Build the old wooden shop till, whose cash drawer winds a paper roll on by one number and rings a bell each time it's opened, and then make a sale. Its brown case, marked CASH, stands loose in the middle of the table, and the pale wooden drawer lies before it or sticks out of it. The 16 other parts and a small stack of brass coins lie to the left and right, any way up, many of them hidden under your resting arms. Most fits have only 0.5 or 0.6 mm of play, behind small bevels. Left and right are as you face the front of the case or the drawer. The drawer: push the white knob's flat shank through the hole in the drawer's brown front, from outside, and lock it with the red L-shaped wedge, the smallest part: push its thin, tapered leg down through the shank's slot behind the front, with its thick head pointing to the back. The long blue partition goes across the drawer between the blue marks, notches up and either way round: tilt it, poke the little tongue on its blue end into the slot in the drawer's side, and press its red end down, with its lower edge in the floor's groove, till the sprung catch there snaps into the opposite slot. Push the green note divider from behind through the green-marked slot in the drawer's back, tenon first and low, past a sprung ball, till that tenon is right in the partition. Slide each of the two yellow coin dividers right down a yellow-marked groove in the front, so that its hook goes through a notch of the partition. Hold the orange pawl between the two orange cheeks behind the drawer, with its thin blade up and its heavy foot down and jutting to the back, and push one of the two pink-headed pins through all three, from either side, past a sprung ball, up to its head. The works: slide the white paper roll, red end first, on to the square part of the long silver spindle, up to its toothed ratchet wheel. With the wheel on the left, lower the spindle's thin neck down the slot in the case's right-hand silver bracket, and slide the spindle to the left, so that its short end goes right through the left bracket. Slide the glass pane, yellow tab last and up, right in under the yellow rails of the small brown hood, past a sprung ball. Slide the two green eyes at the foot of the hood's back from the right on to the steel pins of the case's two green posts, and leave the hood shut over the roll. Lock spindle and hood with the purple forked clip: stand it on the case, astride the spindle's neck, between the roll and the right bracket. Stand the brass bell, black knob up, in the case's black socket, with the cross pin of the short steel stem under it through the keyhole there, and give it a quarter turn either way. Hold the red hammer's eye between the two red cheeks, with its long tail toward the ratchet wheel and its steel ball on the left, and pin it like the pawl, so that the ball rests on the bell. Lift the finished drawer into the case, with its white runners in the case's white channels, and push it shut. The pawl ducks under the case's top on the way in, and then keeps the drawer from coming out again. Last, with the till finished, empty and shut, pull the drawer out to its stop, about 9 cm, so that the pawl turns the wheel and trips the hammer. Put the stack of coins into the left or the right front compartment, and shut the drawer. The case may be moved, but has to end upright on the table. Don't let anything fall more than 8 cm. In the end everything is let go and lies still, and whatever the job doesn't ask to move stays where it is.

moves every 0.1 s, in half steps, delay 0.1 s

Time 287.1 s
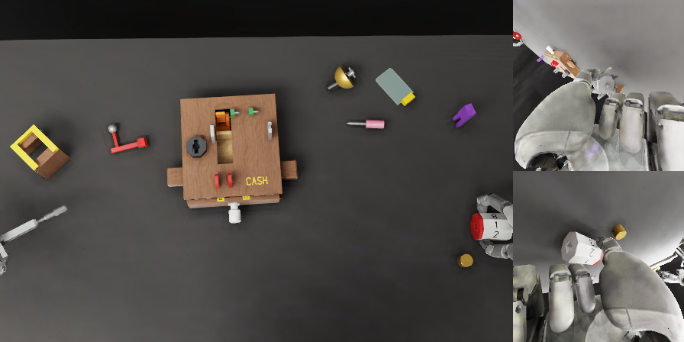C576 R600749285473596502497502400042e618633233 L395733274547585525443508582045e382632191

R502418505
R501408504
R499446508
R499484508e509502480
Re507506488
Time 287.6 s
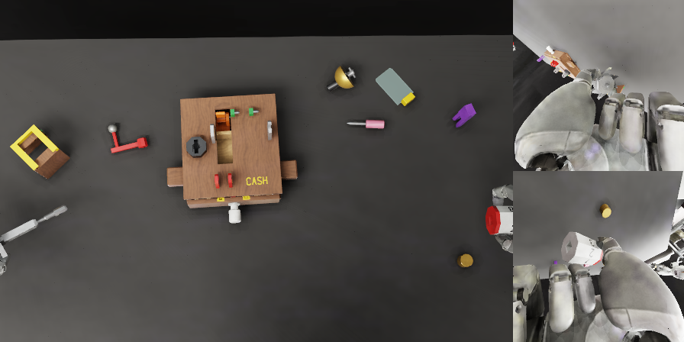C576 R600733285473596503497502400042e624622222 L395733274547585525443508582045e382632191

hold
hold
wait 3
L514494509499496496490e499498502
L547474530495486485490e502494507
L590452545487478472490e502488513
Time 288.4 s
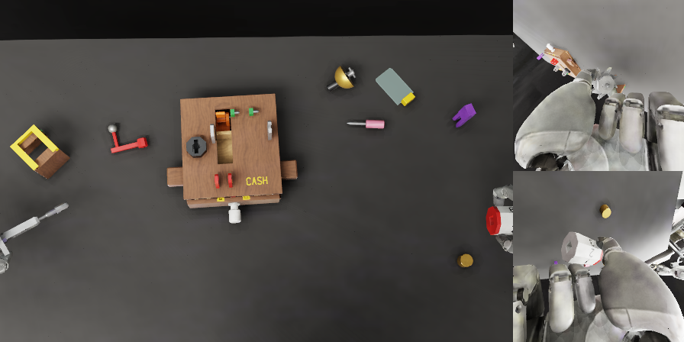C576 R600733285473596503496502400042e625622221 L398731276549583526441511580045e382631191

L629434544479478463490e502484518
L655426524470484459490e504480518
L665422496465494462490e504478518
L656426469463504467490e505478515
L624438457468508476490e504482512
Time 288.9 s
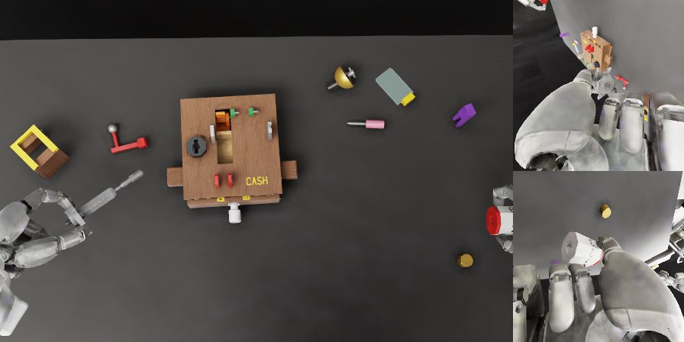C576 R600733285473596503496502400042e625622221 L436714280572568513441551562045e383627195

L574462467481506487490e502488507
L526486486492504497490e501496503
L505498498
hold
hold
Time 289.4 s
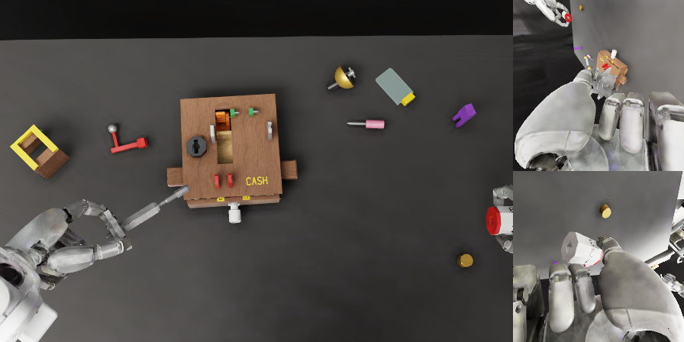C576 R600733285473596503496502400042e625622221 L450707275578563503448563558045e383625197

hold
L504504501e501502504
L513512505495498496490e505502521
L528522510489496494490e511504540
L550530516486496491490e519514560
L570542512484496486490e527526572
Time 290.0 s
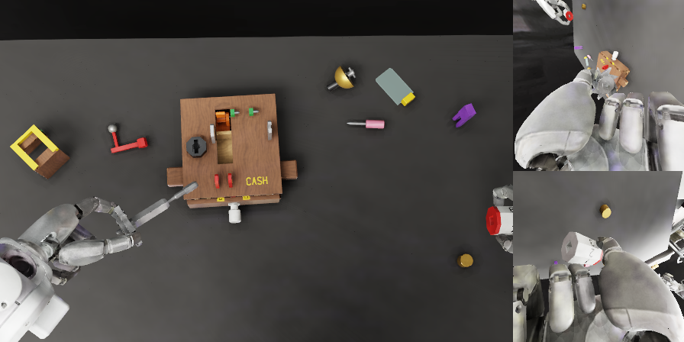C576 R600733285473596503496502400042e625622221 L454710277580560501449567553045e385626203

L592548510481496481490e534540576
L613550505477494477490e541558576
L627548495473494473490e548570568
L631544485472492471490e550576556
L626538481474490472490e550578544
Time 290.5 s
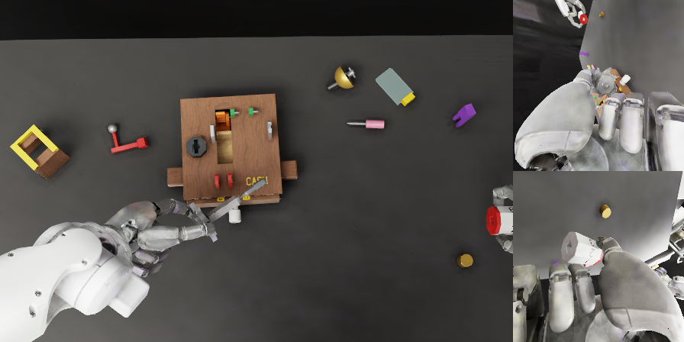C576 R600733285473596503496502400042e625622221 L482721279591541497462586534045e395639221

L609528480477490475490e545570529
L583518481480492478490e534556517
L549510488488494487490e521534507
L519504494495498496490e508512503
L504502499
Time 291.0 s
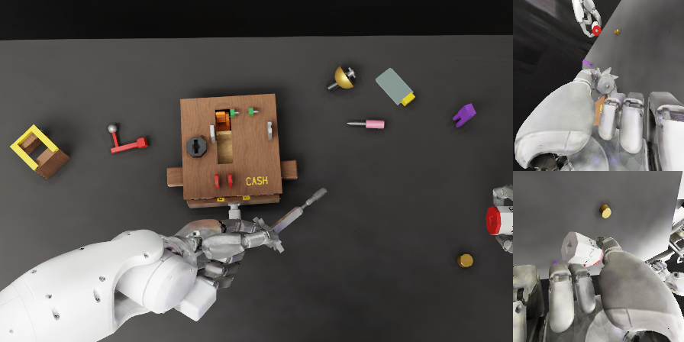C576 R600733285473596503496502400042e625622221 L504727276597524498477596517045e404653228

hold
hold
hold
R493496512503494499490e494500511
R467484544512480496490e483496536
R424476575524460498490e464498566
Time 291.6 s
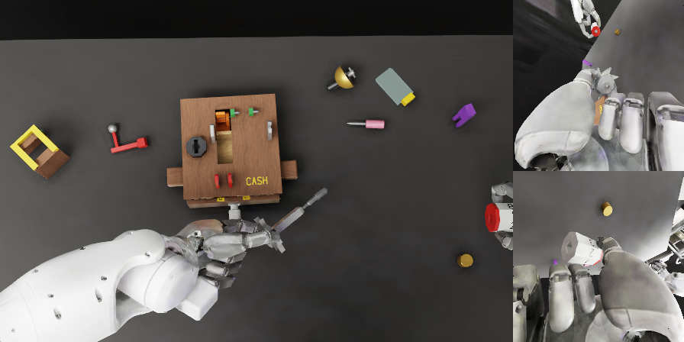C576 R597731290474597505503506400042e621623226 L504727276597523498477596517045e405654228

R370478585529444502490e445512589
R316488570528436510490e431528596
R281498542527436520490e423546591
R278506507523444525490e422556574
R312506485515456524490e434554553
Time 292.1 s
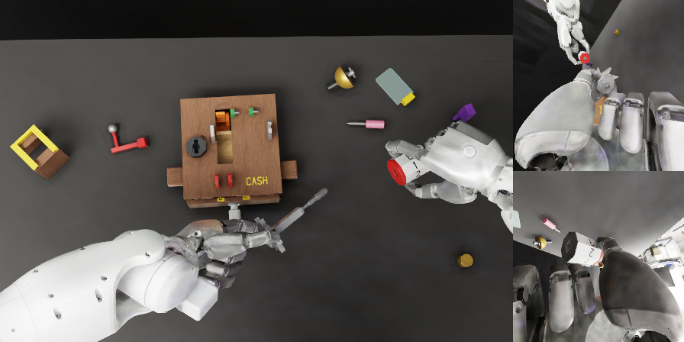C576 R554727306459590514547534418042e608628244 L504727276597523498477596517045e405654228

R385504482507474515490e459536530
R457504489502490505490e483514511
R492502497
hold
hold
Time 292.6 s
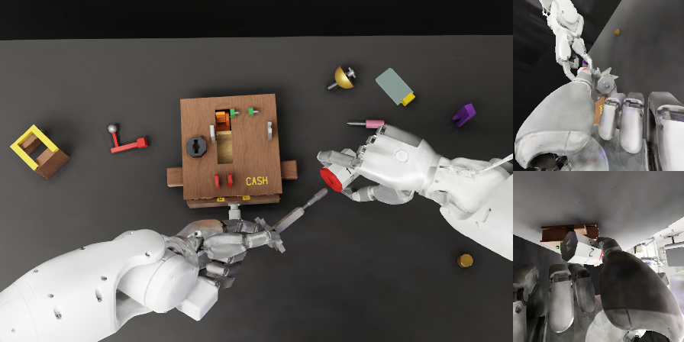C576 R534728303449585511556542429042e600635251 L504727276597523498477596517045e405654228

hold
R499500497499500502490
R499502496499502504490
R500504494
R498504493499502504490e521520482
R498504493e525524479
R505508493499504502490
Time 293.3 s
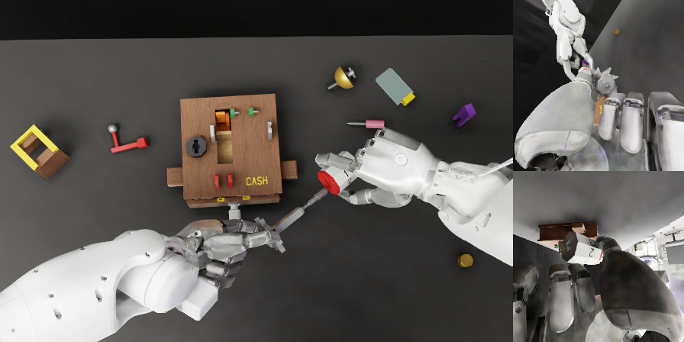C576 R533728302447584511554543428042e602638249 L504727276597523498477596517045e405654228

R500504494499504504490
R499502496
hold
Re510508491
Re510508491
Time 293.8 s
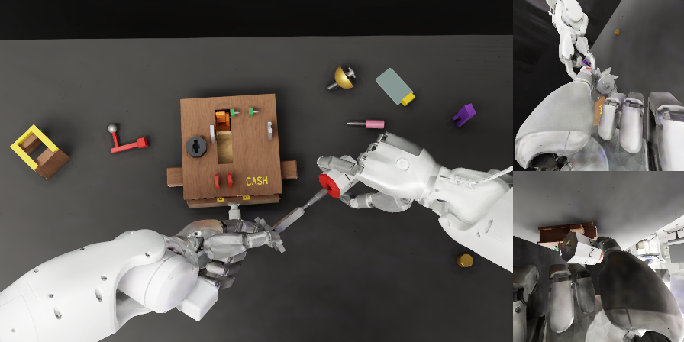C576 R533729301446583511552544427042e603639248 L504727276597523498477596517045e405654228

hold
hold
hold
hold
hold
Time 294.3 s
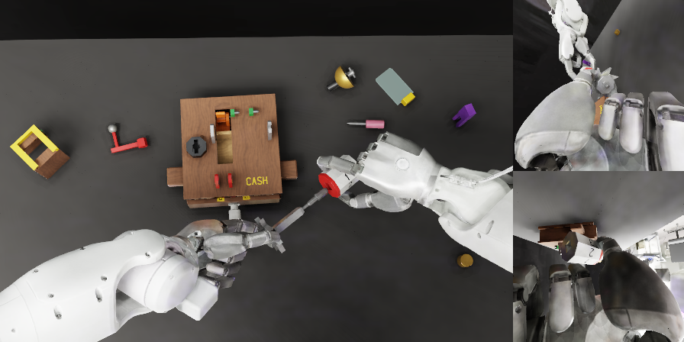C576 R533729301445583511552544427042e604640247 L504727276597523498477596517045e405654228

hold
hold
R499502497
R498502495500502500490
hold
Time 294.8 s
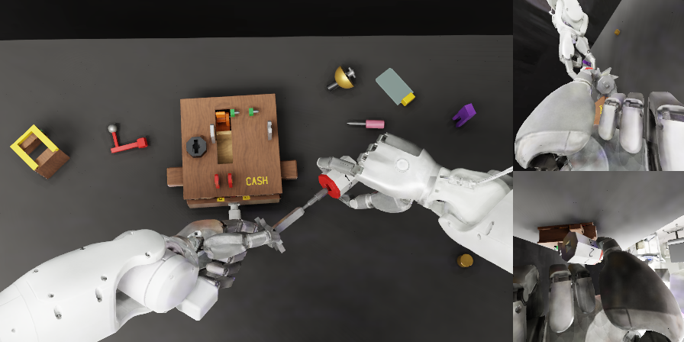C576 R533729300446583511552544426042e605641246 L504727276597523498477596517045e405654228

R498500499e510510489
R496498499e514512486
R498500495
R495500496
R495500496
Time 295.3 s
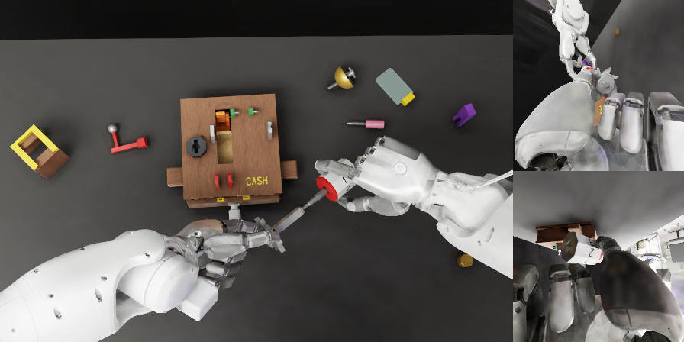C576 R532729300446583511552544426042e606642245 L504727276597523498477596516045e405654228

R495500496
R495500496e508510490
R495498496e510512489
R495500496
R495500496
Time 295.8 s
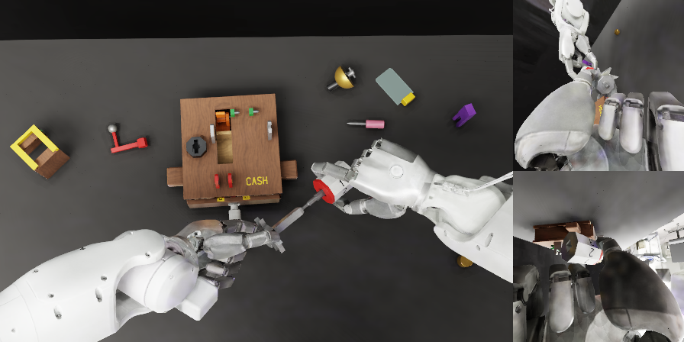C576 R531729299446583512552544426042e607643244 L504727276597524498477596516045e405654228

R495500496
R495500496
R496500494
R496500494e508508490
R495500496e508510490
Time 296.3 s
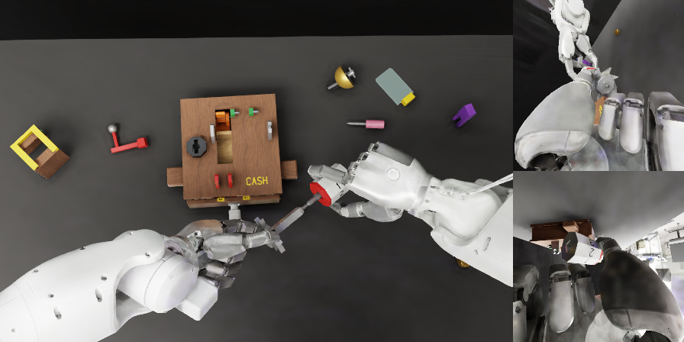C576 R529729297446583512552544426042e608643243 L504727276597524498477596516044e405654228

R495500496
R493500495
R495500496
R495500496
R495500496
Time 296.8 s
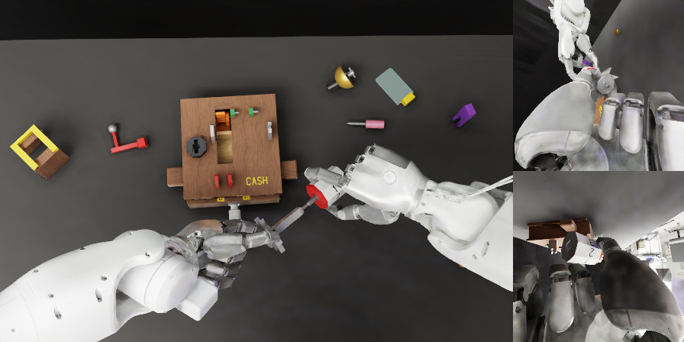C576 R528728296445583512551544426042e609644242 L504727276597524498477596516044e405654228

R494500494
R494500494
R495500496e505508491
R495500496e505510491
R496500494
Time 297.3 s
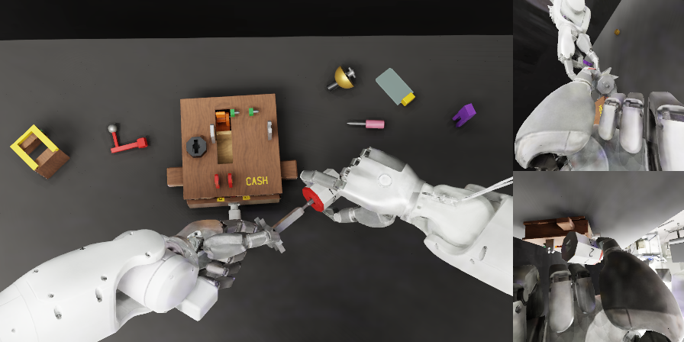C576 R526728295446583512551544426042e609645242 L504727276597524498477596516044e405654228

R495500496
R495500496
R495500496
R495500496
R493500495
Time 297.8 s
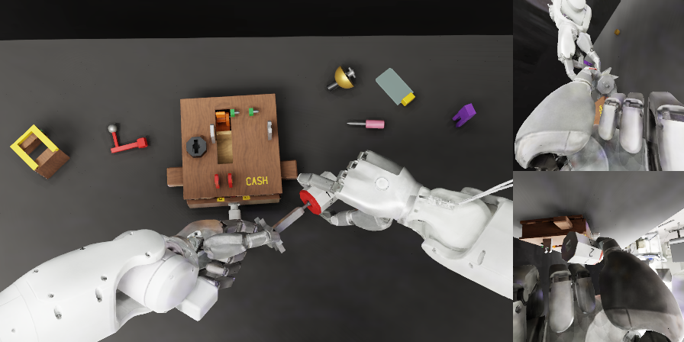C576 R525728294445583512551544426042e609645241 L504727276597524498477596516044e405654228

R493500495
R495500496
R495500496
R494500494
R494500494
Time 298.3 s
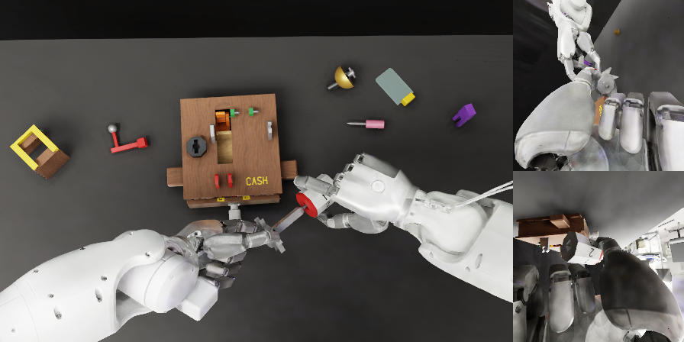C576 R524728293445583512551544426042e609645241 L504727276597524498477596516044e405654228

R495500496
R495500496e505508493
R493500495e505508493
R496500494
R496500494
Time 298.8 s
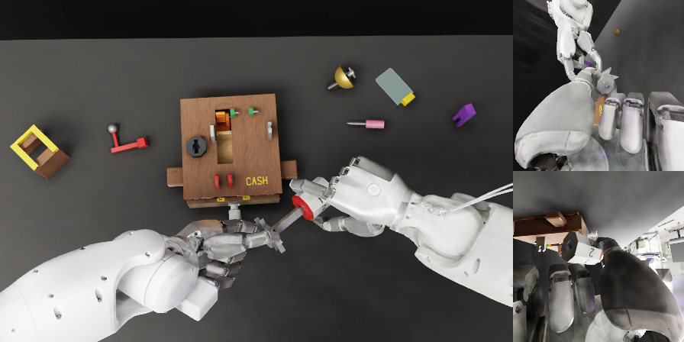C576 R522728292446583512551544426042e610646241 L504727276597524498477596516044e405654228

R495500496
R495500496
R495500496
R493500495
R493500495
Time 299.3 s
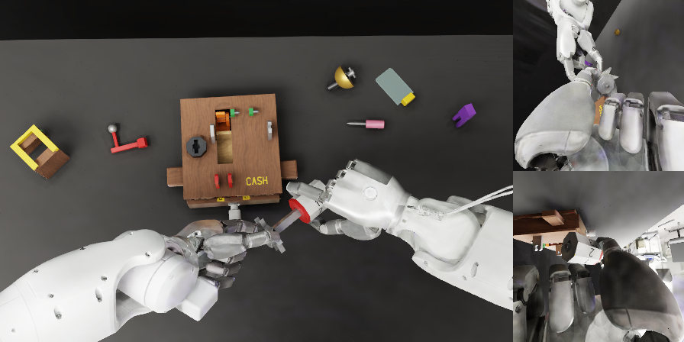C576 R521727290446583512551544426042e610646241 L504727276597524498477596516044e405654228

R495500496
R495500496
R495500496
R494500494
R494500494
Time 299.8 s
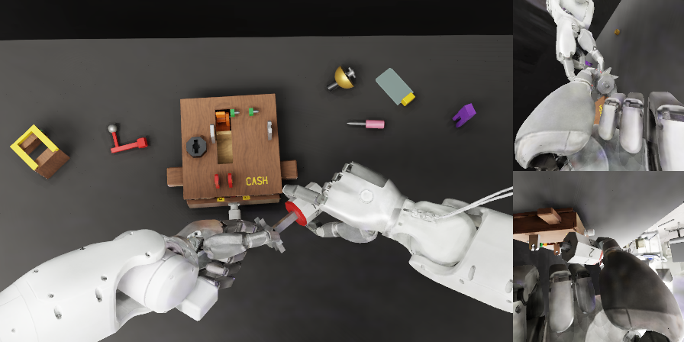C576 R519727289446583512551544426042e609646241 L504727276597524498477596516044e405654228

R495500496
R495500496
R493500495
R493500495
R495500496
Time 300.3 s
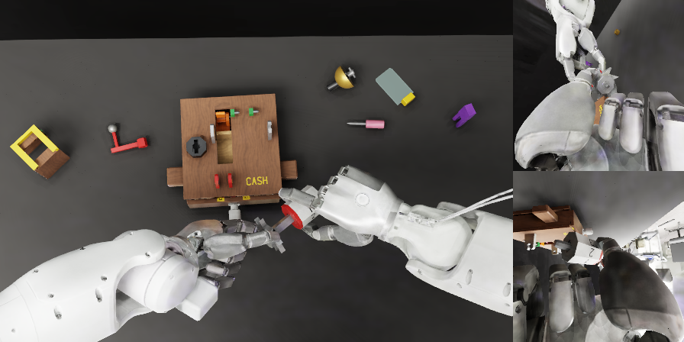C576 R518727288446583512551544426042e609646241 L504727276597524498477596516044e405654228

R495500496
R493500495
R494500494
R496498494
R495500496
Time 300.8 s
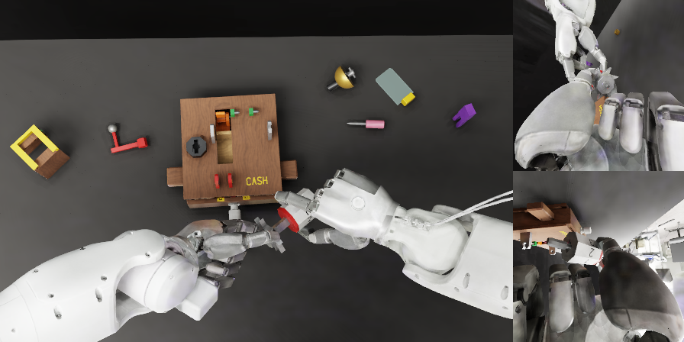C576 R516727287446583512551544426042e609646241 L504727276597523498477596516044e405654228

R493500495
R493500495
R495500496
R493500495
R493500495
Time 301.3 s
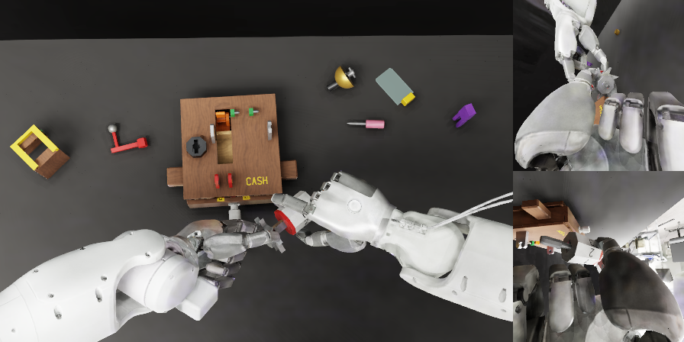C576 R515727286446583512551544426042e609647241 L504727276597524498477596516044e405654228

R494498494
R496498494
R495500496
R493500495
R493500495
